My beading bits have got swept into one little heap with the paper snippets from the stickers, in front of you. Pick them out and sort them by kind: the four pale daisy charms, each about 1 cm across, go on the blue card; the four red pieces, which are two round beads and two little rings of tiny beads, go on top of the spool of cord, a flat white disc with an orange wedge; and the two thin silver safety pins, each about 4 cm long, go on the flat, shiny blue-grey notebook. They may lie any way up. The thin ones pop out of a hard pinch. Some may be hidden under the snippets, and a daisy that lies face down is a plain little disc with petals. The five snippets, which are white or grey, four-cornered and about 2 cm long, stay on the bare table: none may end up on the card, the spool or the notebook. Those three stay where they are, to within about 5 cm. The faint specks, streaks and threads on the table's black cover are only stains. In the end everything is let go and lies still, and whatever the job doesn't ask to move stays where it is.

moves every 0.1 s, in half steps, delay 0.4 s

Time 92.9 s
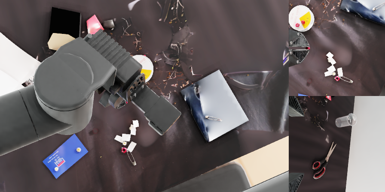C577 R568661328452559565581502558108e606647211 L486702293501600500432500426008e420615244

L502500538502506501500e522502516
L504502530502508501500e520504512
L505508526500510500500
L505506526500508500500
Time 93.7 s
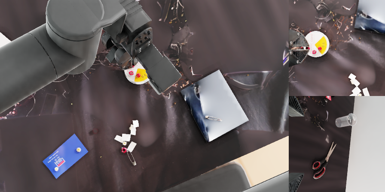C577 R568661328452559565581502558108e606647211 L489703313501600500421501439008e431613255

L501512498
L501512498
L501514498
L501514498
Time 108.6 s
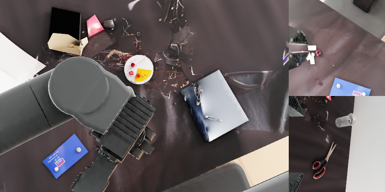C577 R568661328452559565581502558108e606647211 L490705268501600500417501556017e423620243

L489504493
L491504494501502498500
L489504493
L490504491500504500500
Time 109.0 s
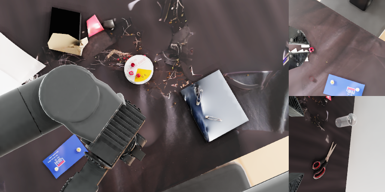C577 R568661328452559565581502558108e606647211 L486706266501600500419501558017e420620240

L493502494
L497500497
hold
hold
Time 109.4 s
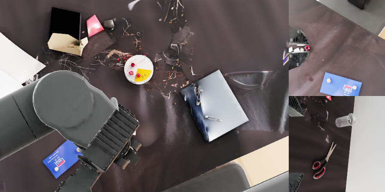C577 R568661328452559565581502558108e606647211 L484707265502600500420501560017e419621238

hold
L501508498
L503516497
L503516497
L502514499
L500512500
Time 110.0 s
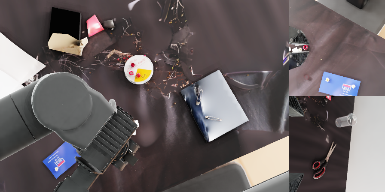C577 R568661328452559565581502558108e606647211 L484707264502600500420501560017e419621238

L501512498
L501512498
L502510499
L500510500
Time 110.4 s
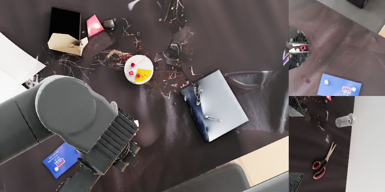C577 R568661328452559565581502558108e606647211 L484710264502600500420501560017e420623237

L500506500
hold
hold
hold
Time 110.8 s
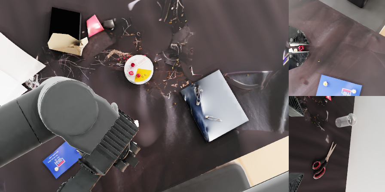C577 R568661328452559565581502558108e606647211 L484712264502600500420501560017e420623237

L501500498500500500492
L501500498500500500492
L500500500500500500494
hold
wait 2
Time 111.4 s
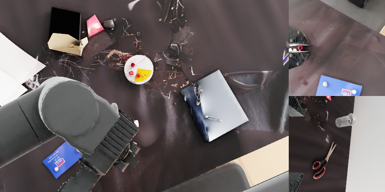C577 R568661328452559565581502558108e606647211 L484713264502600500420501560013e420623237

L500492500
L500482500
L499464504
L499452504
L498470506
L498490506
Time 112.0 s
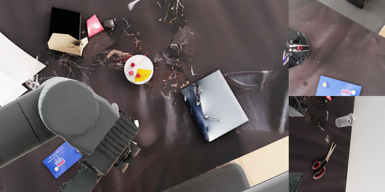C577 R568661328452559565581502558108e606647211 L484711263502600500420502560012e420623237

L499498504
L499498504
hold
hold
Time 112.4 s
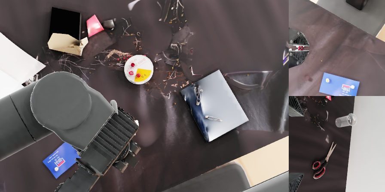C577 R568661328452559565581502558108e606647211 L484705264502600500420501560012e419620238

L507494529500492500500
L516488556500486500500
L519486576502484501500
L517490575502486501500
L517492575500486500500
L514494549500490500500
L511496551502490501500
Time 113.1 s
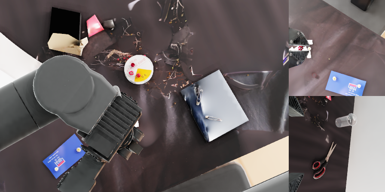C577 R568661328452559565581502558108e606647211 L487703272502600500416502554012e422619243

L517500561500488500500
L519498574500486500500
L512498549500492500500
L512500547500492500500
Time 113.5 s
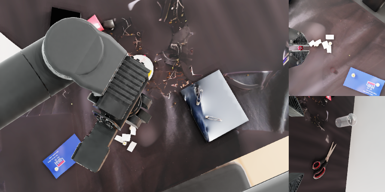C577 R568661328452559565581502558108e606647211 L490703284502600500412501547012e428617250

L517504561500488500500
L517502567502488501500
L510502548501490502500
L508504538499490502500
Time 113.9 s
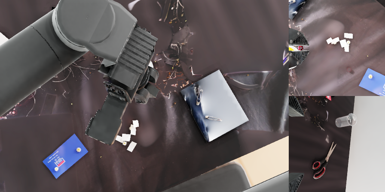C577 R568661328452559565581502558108e606647211 L493702294502600500409502541012e434616255

L509506534500490500500
L506506531500492500500
L503504519
L500508508
